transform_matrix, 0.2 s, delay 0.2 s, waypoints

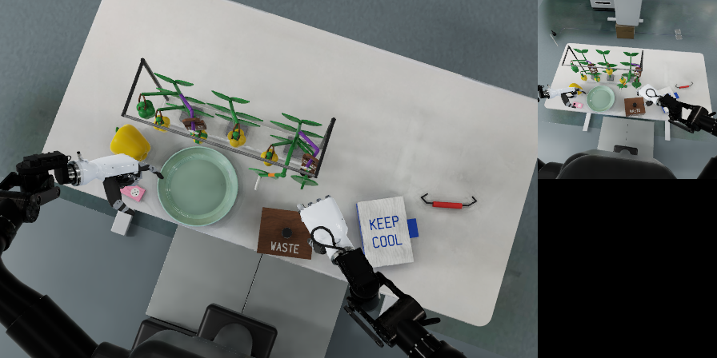R 383 -60 140, -18 42 -89, 78 61 13, 58, tips -27 106 190, -30 183 207, -38 125 157, -59 130 148, -79 136 140. L 322 304 165, -39 -80 -47, 92 -27 -30, 93, tips 8 88 194, 4 212 193, 23 127 151, 45 133 146, 66 138 140. Camera 279 -9 1560, 12 5 -99, 35 -94 0
right matrix: -0.601 0.779 -0.179 0.383 0.671 0.613 0.416 -0.060 0.434 0.130 -0.891 0.140; gripper: 0.058; thumb: -0.027 0.106 0.190; index: -0.030 0.183 0.207; middle: -0.038 0.125 0.157; ring: -0.059 0.130 0.148; little: -0.079 0.136 0.140
left matrix: -0.110 0.916 -0.386 0.322 0.542 -0.270 -0.796 0.304 -0.833 -0.296 -0.467 0.165; gripper: 0.093; thumb: 0.008 0.088 0.194; index: 0.004 0.212 0.193; middle: 0.023 0.127 0.151; ring: 0.045 0.133 0.146; little: 0.066 0.138 0.140

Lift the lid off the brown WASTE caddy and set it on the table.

right matrix: -0.685 0.710 -0.165 0.368 0.664 0.701 0.262 -0.038 0.301 0.070 -0.951 0.130; gripper: 0.054; index: -0.030 0.184 0.206
